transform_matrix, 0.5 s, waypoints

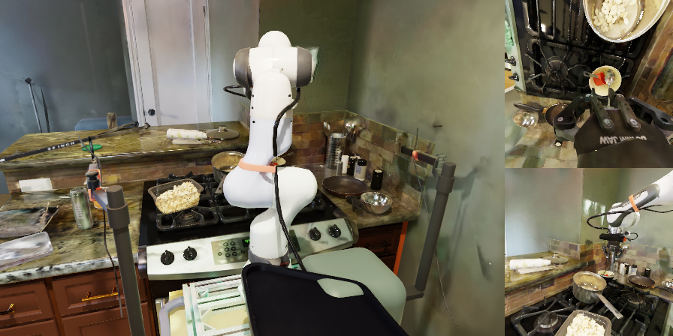R 560 -210 217, 5 -4 -100, 98 18 4, 35. Camera -775 261 653, 90 -24 -37, -26 -97 0
matrix: -0.180 0.982 0.049 0.560 0.982 0.182 -0.045 -0.210 -0.053 0.041 -0.998 0.217; gripper: 0.035

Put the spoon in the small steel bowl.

matrix: -0.176 0.984 -0.005 0.616 0.984 0.176 0.001 -0.292 0.002 -0.005 -1.000 0.214
